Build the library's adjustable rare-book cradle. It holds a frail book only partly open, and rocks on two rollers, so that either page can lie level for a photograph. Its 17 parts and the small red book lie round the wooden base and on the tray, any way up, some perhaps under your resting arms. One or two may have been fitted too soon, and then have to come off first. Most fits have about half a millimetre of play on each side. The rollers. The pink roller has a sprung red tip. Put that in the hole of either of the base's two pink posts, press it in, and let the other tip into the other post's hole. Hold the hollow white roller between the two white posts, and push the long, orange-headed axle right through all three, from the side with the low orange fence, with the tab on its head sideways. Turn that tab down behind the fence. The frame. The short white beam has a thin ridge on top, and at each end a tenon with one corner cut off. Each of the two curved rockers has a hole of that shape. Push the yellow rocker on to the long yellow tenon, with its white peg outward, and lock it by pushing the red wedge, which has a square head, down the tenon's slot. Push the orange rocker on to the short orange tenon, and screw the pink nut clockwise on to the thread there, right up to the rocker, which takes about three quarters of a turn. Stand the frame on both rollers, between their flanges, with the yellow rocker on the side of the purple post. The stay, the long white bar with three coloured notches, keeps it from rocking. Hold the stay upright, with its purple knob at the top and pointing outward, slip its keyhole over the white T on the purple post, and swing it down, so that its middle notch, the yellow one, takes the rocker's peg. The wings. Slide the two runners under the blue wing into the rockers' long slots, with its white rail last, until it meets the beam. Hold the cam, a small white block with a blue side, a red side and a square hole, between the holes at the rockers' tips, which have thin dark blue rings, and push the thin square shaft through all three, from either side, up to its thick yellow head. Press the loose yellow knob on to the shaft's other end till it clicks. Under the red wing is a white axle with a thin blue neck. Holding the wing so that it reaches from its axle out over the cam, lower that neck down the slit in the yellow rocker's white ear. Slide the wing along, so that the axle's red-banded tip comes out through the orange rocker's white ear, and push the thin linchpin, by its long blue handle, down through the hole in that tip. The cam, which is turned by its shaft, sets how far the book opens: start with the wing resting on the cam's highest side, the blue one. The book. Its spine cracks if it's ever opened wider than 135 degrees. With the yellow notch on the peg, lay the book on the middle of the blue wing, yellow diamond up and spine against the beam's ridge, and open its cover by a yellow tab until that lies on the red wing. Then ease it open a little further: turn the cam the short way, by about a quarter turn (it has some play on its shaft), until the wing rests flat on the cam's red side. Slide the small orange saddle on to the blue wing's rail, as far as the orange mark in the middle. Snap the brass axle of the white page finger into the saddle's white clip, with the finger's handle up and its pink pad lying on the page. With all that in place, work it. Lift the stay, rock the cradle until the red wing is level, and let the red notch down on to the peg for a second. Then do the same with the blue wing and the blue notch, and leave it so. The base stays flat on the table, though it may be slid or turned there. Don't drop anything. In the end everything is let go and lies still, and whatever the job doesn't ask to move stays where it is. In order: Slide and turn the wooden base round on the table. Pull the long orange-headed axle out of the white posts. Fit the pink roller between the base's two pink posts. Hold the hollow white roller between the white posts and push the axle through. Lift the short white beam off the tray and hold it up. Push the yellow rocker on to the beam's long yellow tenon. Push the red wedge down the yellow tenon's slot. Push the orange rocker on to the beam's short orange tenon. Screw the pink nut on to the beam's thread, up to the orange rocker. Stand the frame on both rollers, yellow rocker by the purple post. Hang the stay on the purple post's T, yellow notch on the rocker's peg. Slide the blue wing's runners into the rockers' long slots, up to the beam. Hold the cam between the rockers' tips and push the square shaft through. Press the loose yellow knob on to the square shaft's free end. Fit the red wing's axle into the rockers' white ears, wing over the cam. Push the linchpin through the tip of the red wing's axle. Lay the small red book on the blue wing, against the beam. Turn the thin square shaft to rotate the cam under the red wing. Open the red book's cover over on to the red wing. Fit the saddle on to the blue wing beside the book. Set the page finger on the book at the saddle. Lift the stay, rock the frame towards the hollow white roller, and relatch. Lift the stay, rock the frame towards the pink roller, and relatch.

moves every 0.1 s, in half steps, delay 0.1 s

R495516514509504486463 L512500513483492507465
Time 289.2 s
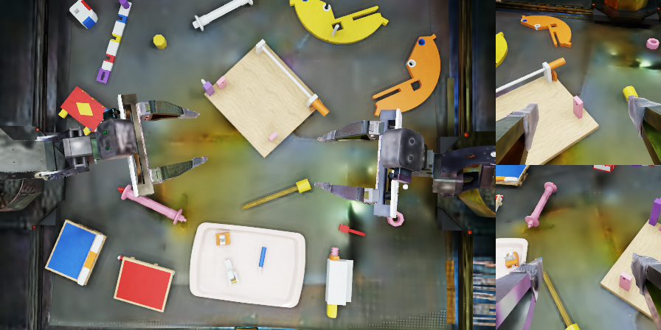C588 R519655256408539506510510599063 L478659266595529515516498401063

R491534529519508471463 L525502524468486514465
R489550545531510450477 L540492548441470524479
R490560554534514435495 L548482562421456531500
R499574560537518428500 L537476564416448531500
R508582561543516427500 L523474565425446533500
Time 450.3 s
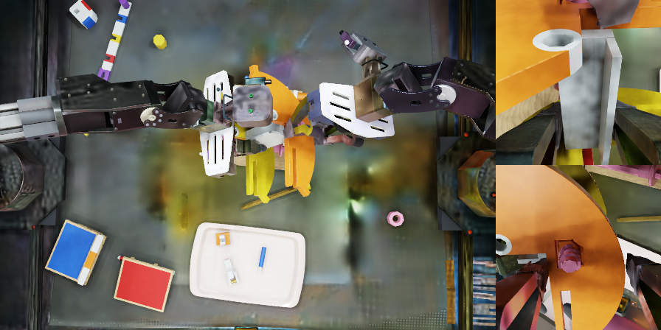C588 R512656265437577485578561488055 L502667266568572486500481402027

R497500500501498502508
R497500500501500502507
hold
hold
hold
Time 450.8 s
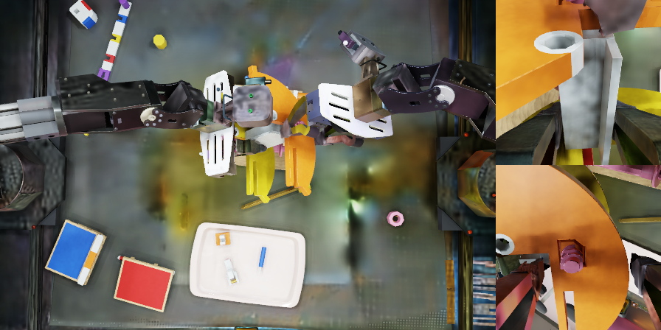C588 R512656265437576485577562489061 L502667266568572486500481402027

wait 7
R521480502499498498500
R540456503
R569470459507478490500
R590492419514460482500
R606522390518444474500
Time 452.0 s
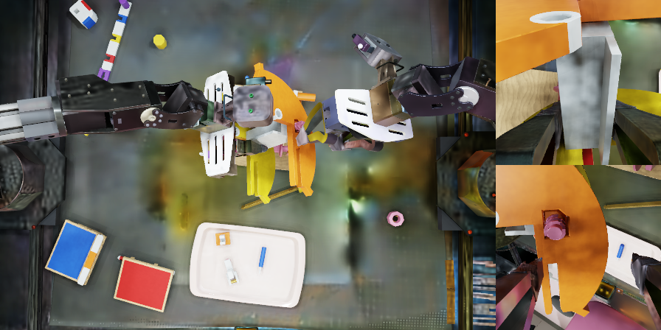C588 R520653260442579481581558496063 L503666266568572486501481402027

R615536386522438472500
R625546406526436471500
R631550419530434470500
R637560444535432470500
R638564461538430470500
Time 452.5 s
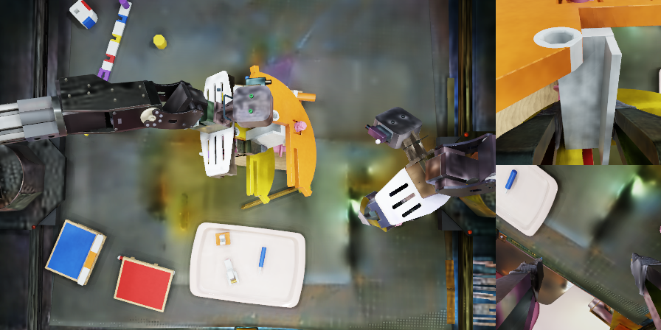C588 R547664236474593476581535546063 L502667266568572486500481402027

R612584480541430475500
R587604491542430477500
R545616494533446484500
R514622492523460491500
R500596497514480495500
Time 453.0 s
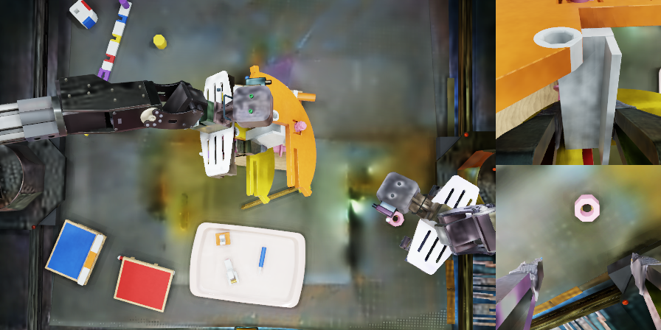C588 R569685230498600496551504586063 L502667266568572486500481402027

R498570501506492498500
R500538503
R498518504
R499506506
R499502506
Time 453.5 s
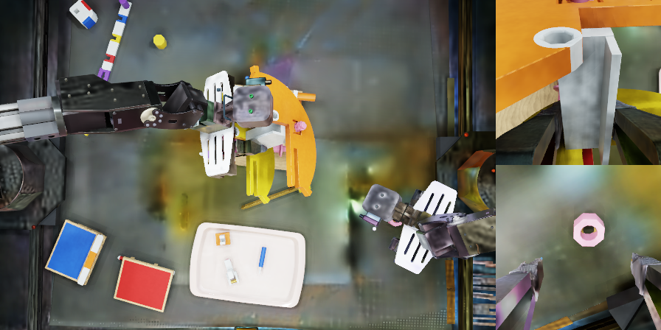C588 R569697229499600499545501589063 L502667266568572486500481402027

R499502506
R499502506
R501502504
hold
hold
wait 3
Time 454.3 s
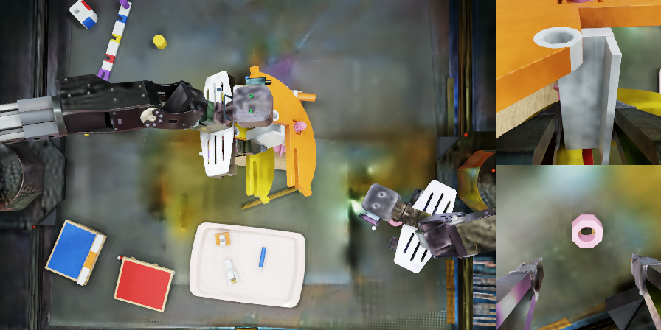C588 R569697230499600500545500589063 L502667266568572486500481402027

hold
R500524503500506500487
R501550504500512500487
R501556504500512500493
R500552503500506500500
R500540503
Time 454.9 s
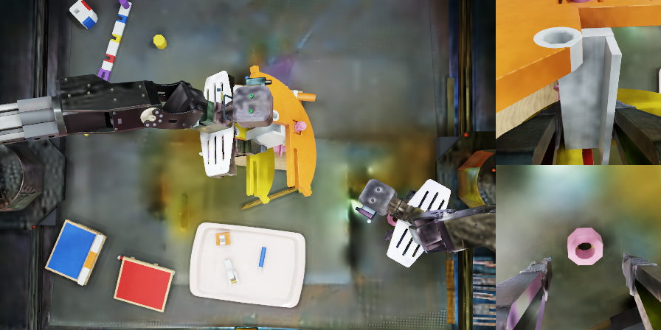C588 R569705230500600500551500586050 L502667266568572486500481402027

R501530502
R500520500
R500512500
R499506498
hold
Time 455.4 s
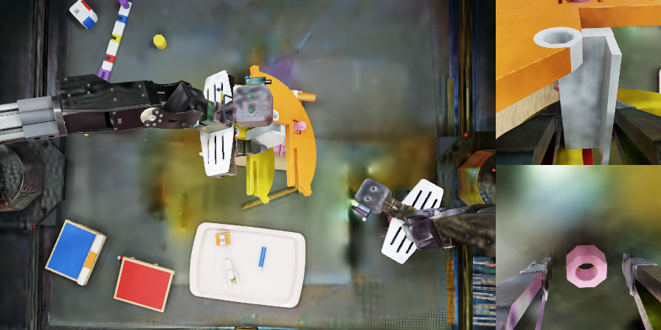C588 R569710231500600500551500586050 L502667266568572486500481402027

hold
hold
hold
R500500500500500500460
R502500499500500500460
R500500500500500500464
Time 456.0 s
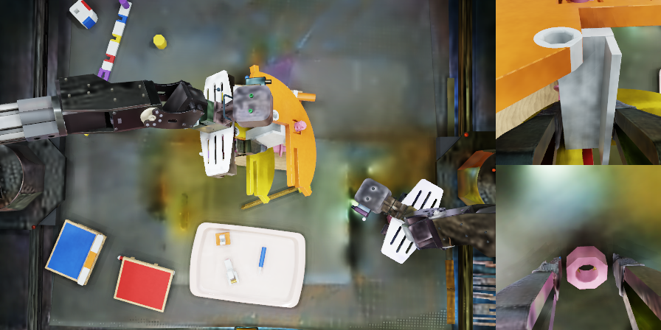C588 R569710231500600500551500586032 L502667266568572486500481402027

R500498500501500502472
R500498500500500500472
R500498500500500500472
hold
hold
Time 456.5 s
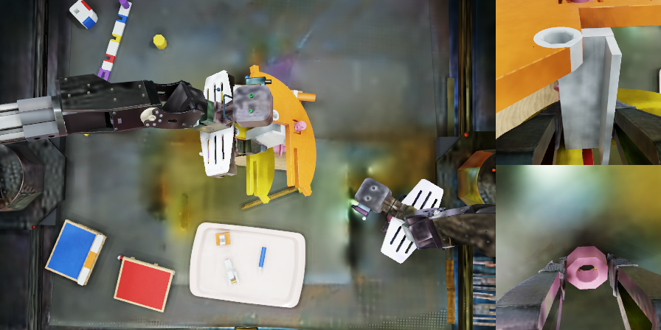C588 R569710231500600501552499586028 L502667266568572486500481402027

hold
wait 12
R496472498500498503490
R493444498
R465418496492466506490
R439406495485436511490
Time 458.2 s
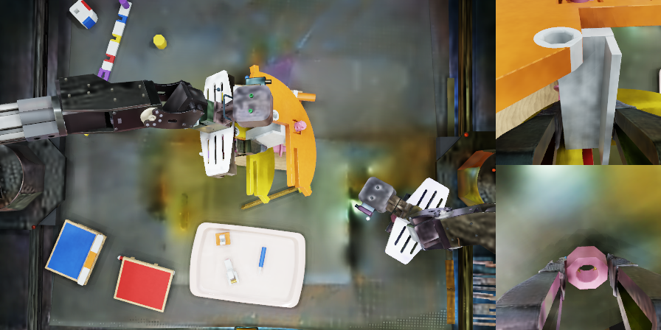C588 R569705231500600500548500588028 L502667266568572486500481402027

R422410505485424516490
R417418509485422521490
R416424514489420525490
R417424519491420529490
R418420527495420531490
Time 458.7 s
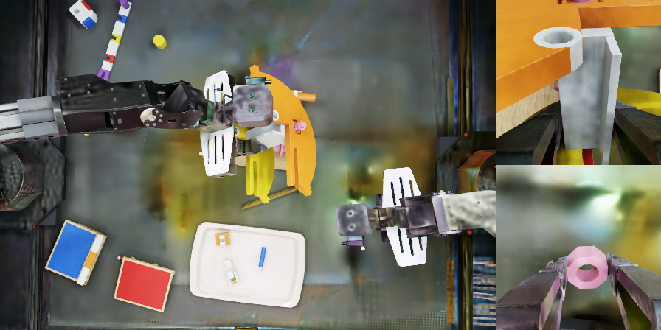C588 R554688233491599488483510598028 L502667266568572486500481402027

R419418532498420534490
R425416540503422538490
R427414543506422542490
R431412548513420545490
R435410553517420547490
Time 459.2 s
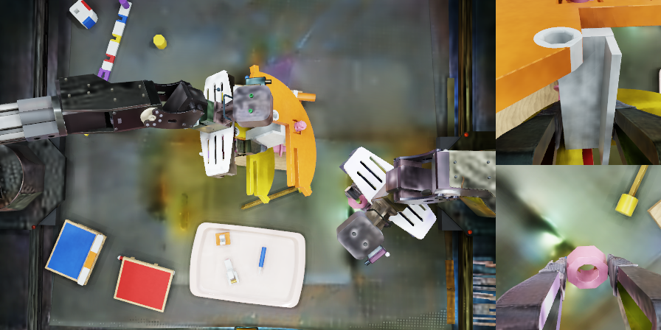C588 R540673240477595480428497569028 L502667266568572486500481402027

R441408558523422548490
R446408562525424548490
R454410566533426548490
R458410568538426549490
R464422569543430548490
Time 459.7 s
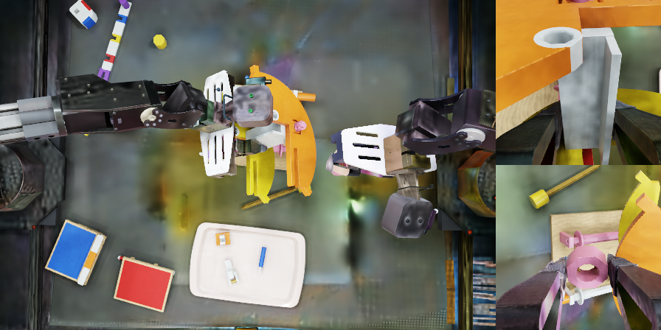C588 R527655256457588478410456498028 L502667266568572486500481402027

R466432569547432547490
R466462565545444541490
R463486557542454537490
R461512531524474522490
R464534509506492508490
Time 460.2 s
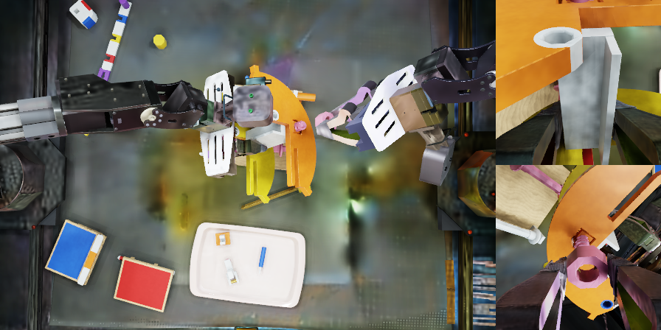C588 R521645269441579484441444443028 L502667266568572486500481402027

R476528498
R487514492
R494506492
R495506494
R496504495
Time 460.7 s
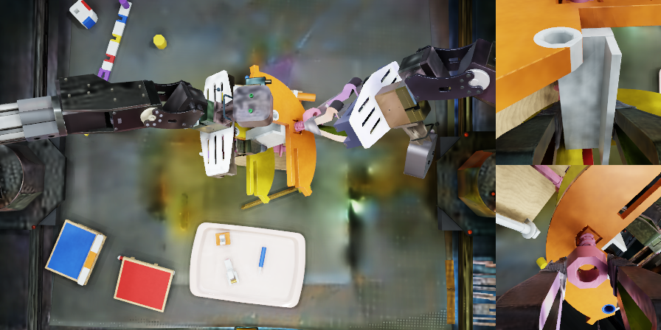C588 R517649271438577485444444439028 L502667266568572486500481402027

R496504495
R496502495
R498502497
hold
hold
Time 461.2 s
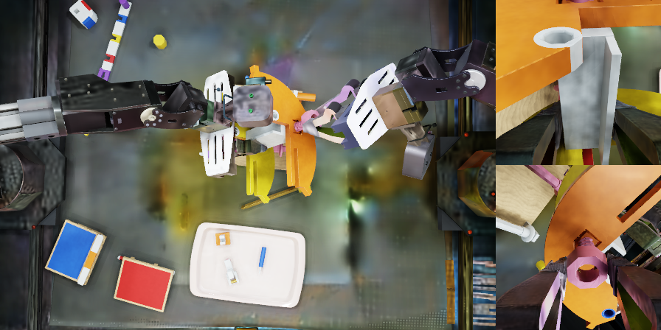C588 R516650271439577484444443439028 L502667266568572486500481402027

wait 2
R500500497502500503490
R498504497
R496506495
R495504496
R498506497
hold
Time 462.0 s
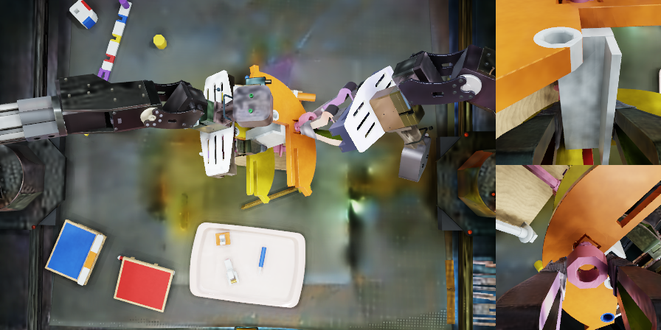C588 R515650270438577484445443439028 L502667266568572486500481402027

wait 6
R501500502
R502500503
R500502503
R497504502
R496506501
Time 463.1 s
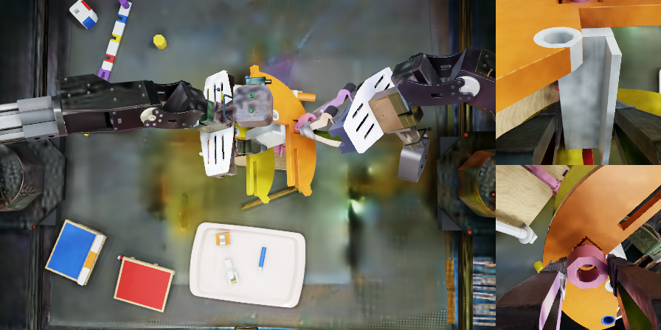C588 R515651270438577485445443439028 L502667266568572486500481402027

R494506499
R498504497
R499504498
hold
hold
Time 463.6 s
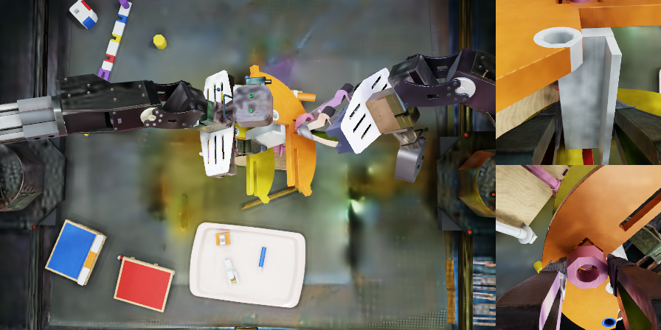C588 R515652270438577485445443439028 L502667266568572486500481402027

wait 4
R497502500476530495490
R495498496455558489490
R495500496443570487490
R496498498442570485490
R496496498442572485490
R497494500442572485490
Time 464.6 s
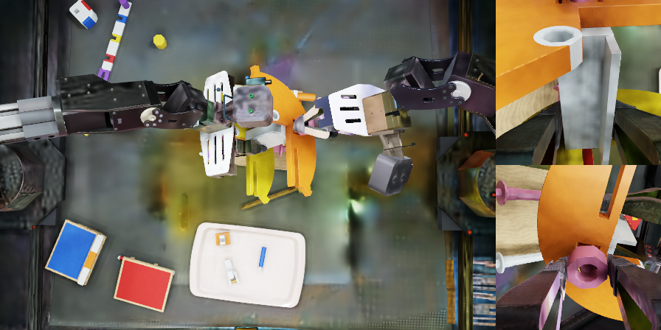C588 R514653269437576485423436495028 L502667266568572486500481402027

R494494499442572485490
R496494501442572485490
R494496499441572486490
R496494501441572486490
R496494501464544492490
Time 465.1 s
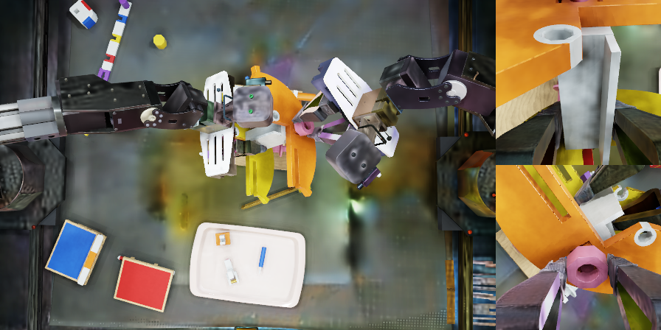C588 R514653269437576485436461566028 L502667266568572486500481402027

R496494501485518496490
R497492502
R497494502
R497494502
R497494502
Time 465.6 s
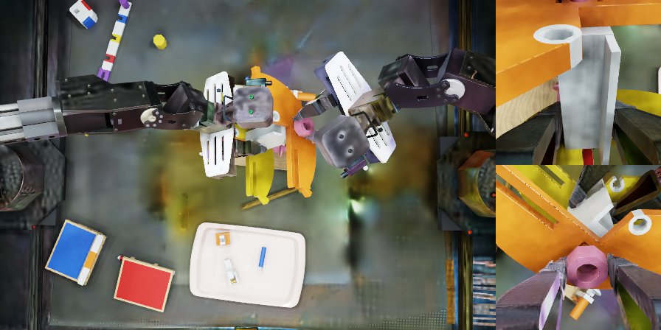C588 R514653268438577485445470578028 L502667265568572486500481402027

R497494500
R497494500
R498494501
R498496501
R498496501
R498496501
R498496501
R498496501
R497496500
R497496500
hold
R497496500
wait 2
R498500501475532496490
R498502501450564489490
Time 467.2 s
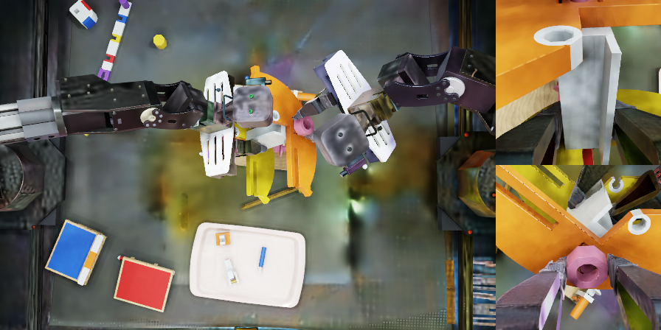C588 R514652269438577485447473581028 L502666266568572486500481402027

R498502501435580486490
R498504501431582484490
R498504501430582482490
R498502501431580484490
R500504500433580482490
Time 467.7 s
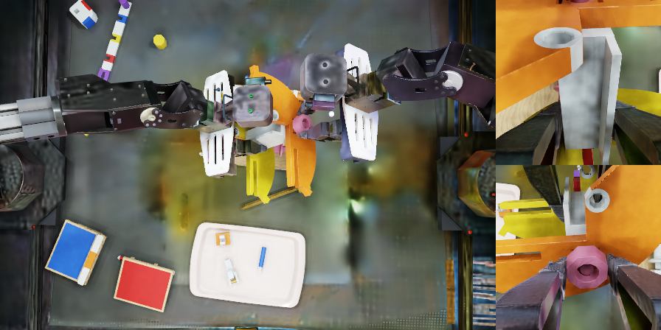C588 R513652269437576485507525597028 L502666266568572486500481402027

R502506499431580481490
R502506499430582482490
R502506499431582484490
R503508498433580482490
R504508499433580482490
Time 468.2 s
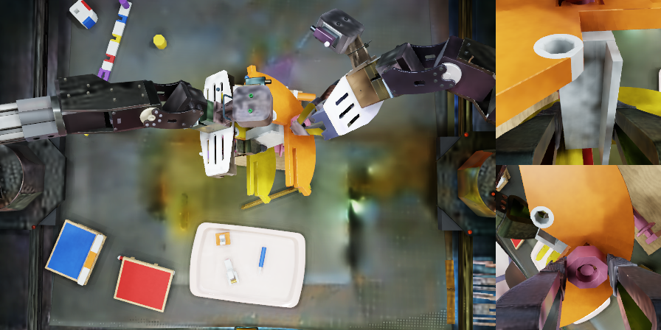C588 R511651269436575485564563544028 L502666266568572486500481402027

R506510498431580481490
R508510497430582482490
R508508497430584482490
R508508497433582482490
R506508495433582482490
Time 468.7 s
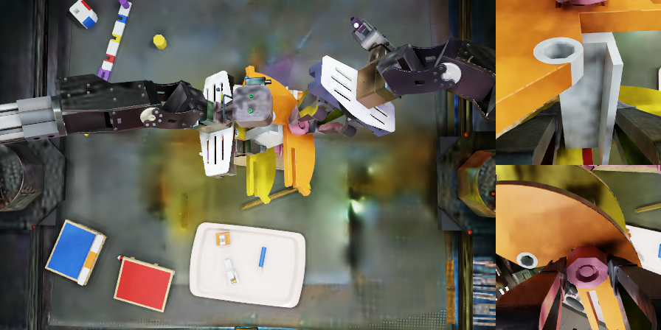C588 R511652270436575484574554459028 L502667266568572486500481402027

R508508497433582482490
R508508494433580482490
R509506491433580482490 L501500494
R507508490433578482490 L501500494
R507508490435578483490 L501500494
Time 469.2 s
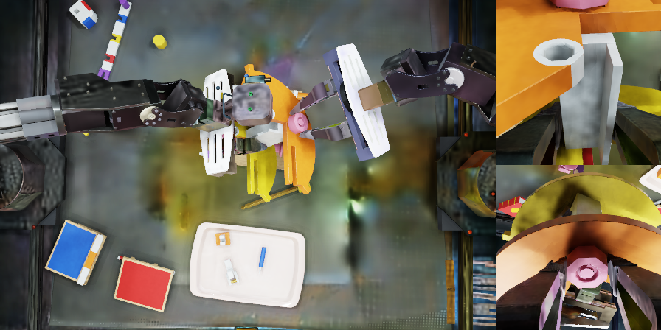C588 R511652271435575485527504404028 L502666266568572487501481402027

R507510490434578481490 L499500496
R507508490434578481490
R507508490458548486490
R507508490482518493490
R509506491495504496490
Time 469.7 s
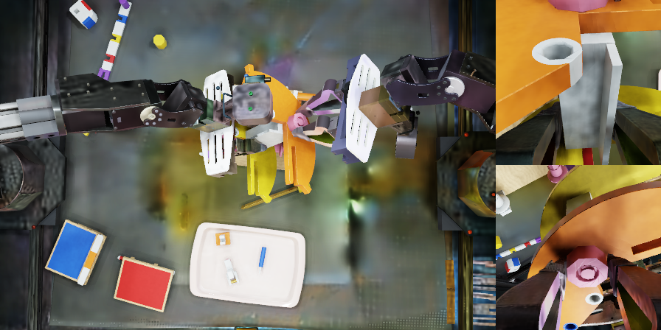C588 R511653271435575486474461412028 L502666266568572486502480402027

R507506490
R509506491
R509506491
R508506494
R508506494
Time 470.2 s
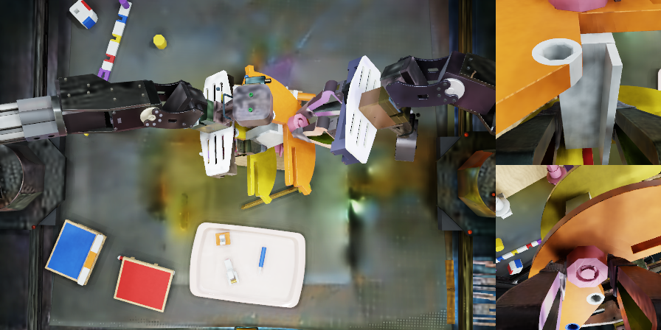C588 R511653270435575486473460413028 L502666266568572486501480402027

R506506498
R504506499
R504506499 L500502503
R503506500 L501500502
R503504500
hold
R503504500
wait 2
R501502502500500500514
R501500502500500500509
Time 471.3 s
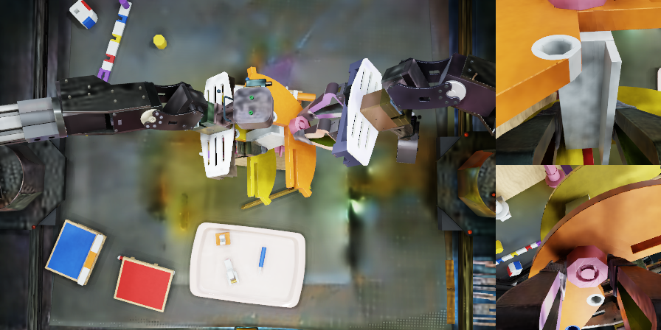C588 R512653269436575485473459413028 L503666265568572486500481402027

R500500503500500500506
R496498505
R496496505 L502496496
R496498505 L502496496
R496498505 L502496496
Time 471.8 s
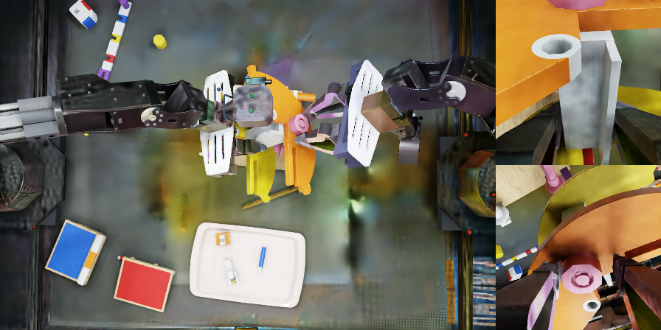C588 R513654269437576484473459413036 L502667266568572487500482402027

R497498502 L500496497
L500498497
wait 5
R516478505
R535456511
R578432508
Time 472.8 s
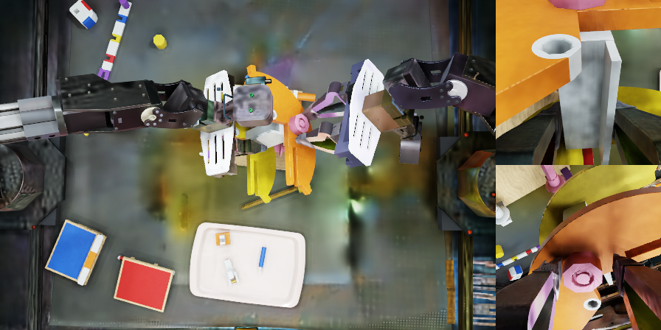C588 R513654269437576484473459413036 L502667266568572486501481402027

R613422499
R609452480518490511500 L496510498497508510490
R592492463533480515500 L495522494494516522490
R532536459552466524500 L482538499488528541490
R483558463566458529500 L468552506484534556490
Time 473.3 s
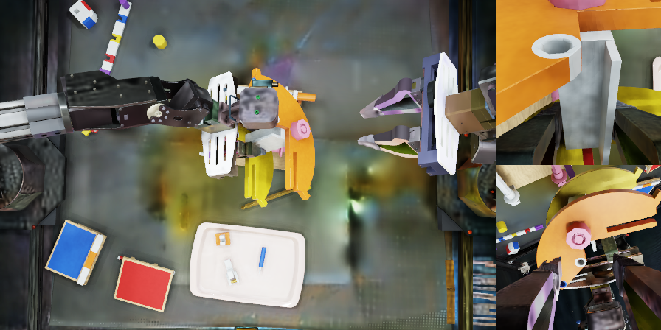C588 R533642267431572490483471406036 L502668264561576480495478403027

R452556451570454535500 L450550519481536566490
R445540441571452542500 L440542526481534569490
R450520435570456548500 L440526536481532566490
R458508436567464550500 L446514542483528562490
R476508451562478541500 L463506544486520552490
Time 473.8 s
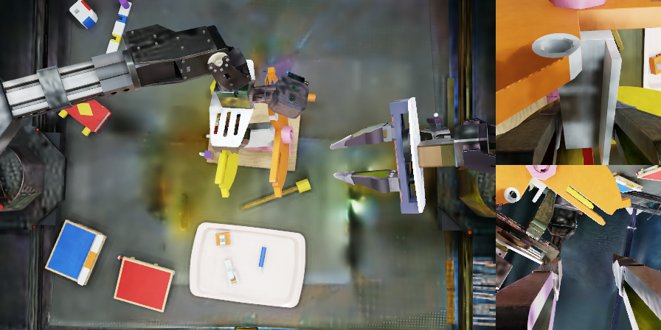C588 R522647255413549498518528406036 L492676268513590457485459410027

R492516471558492532500 L479502543489516545490
R508528494555502517500 L500500537493512535490
R514532502542504504500 L502500523497506520490
R525546517544512495500 L508504521497504517490
R543574535558516478500 L512516523496504515490
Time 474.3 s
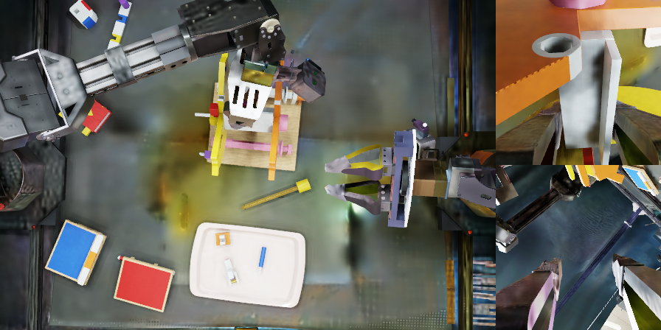C588 R521649251405531510514567427036 L490676275486587452488451414027

R559598546570518461500 L513532525497504517490
R569610554571518445500 L503540518498502511490
R571614557571516438500 L497542510499502506490
R531598552557512446500 L494526505
R490580547542508459500 L492516503
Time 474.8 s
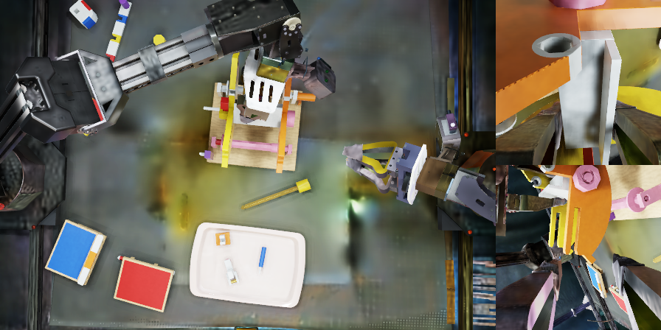C588 R533668262421546541533588466036 L494683279480586452489450414027

R457562536524502475500 L488508501498500507490
R440548529509500486500 L488504501498500507490
R448538521503496490500 L488500501
R463530514502496493500 L491498501
R480518507502496496500 L494500502
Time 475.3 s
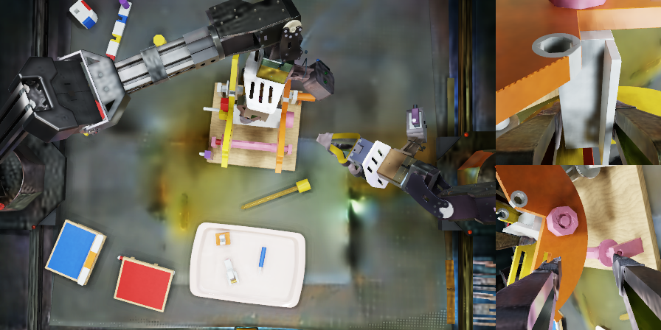C588 R525681269430553549547585475036 L493684278478585452490449415027

R490508503 L495500504
R496502501
hold
hold
hold
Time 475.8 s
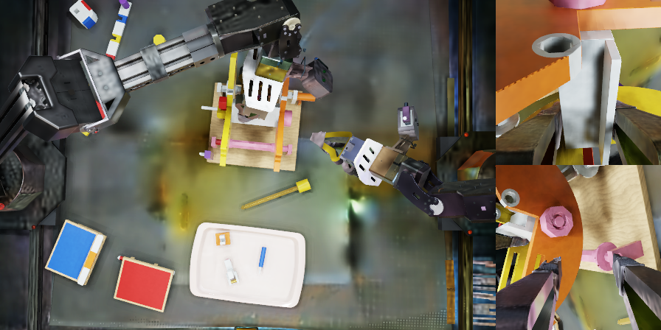C588 R523682269430554548548584475036 L492684279477585452490449415027

hold
hold
hold
L500504497
L500510497500500497490
L499516496
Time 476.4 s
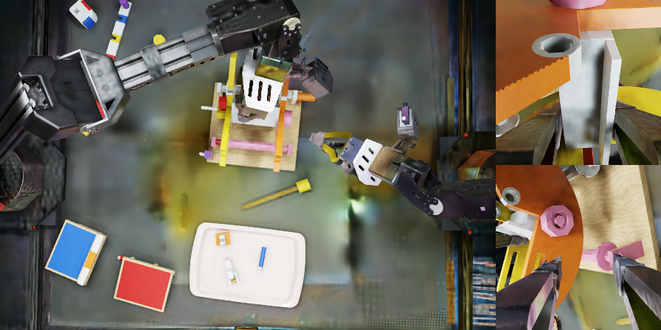C588 R523682269430553548548584476036 L492684279477584452491449415027

L499516498
L500506500
L500504500
L499506498
L500506500
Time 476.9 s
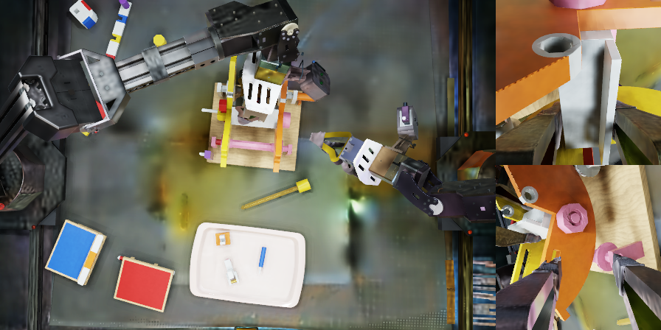C588 R523682269430553548548584476036 L492689279477584451491449415027

L500506500
L499506498
L499506498
hold
hold
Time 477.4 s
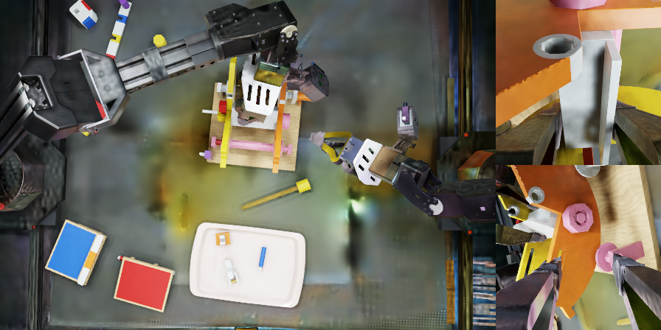C588 R523682269430553548548584476036 L492690279478584451491448415027

hold
hold
hold
hold
hold
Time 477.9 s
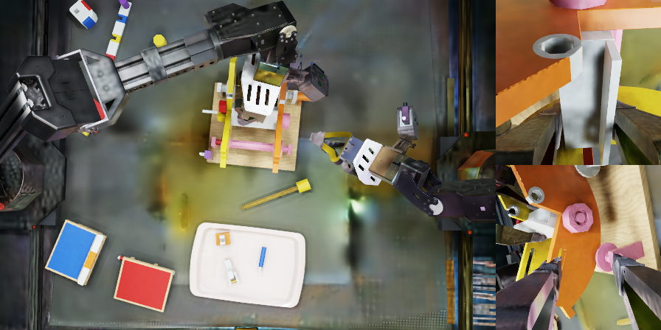C588 R523682269430553548548584476036 L492690279478585451491449415027

L500500500500500500521
L500500500500500500521
L500500500500500500517
hold
hold
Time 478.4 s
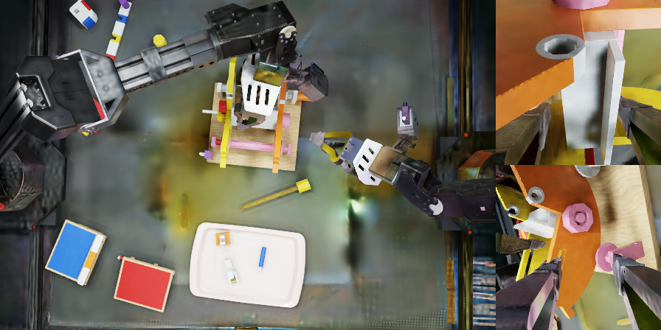C588 R523682269430553548548584476036 L492691279478585452490449414047

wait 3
L506486505
L512472513
L514430505509496496500
L510396493517492490500
L500372470524490482500
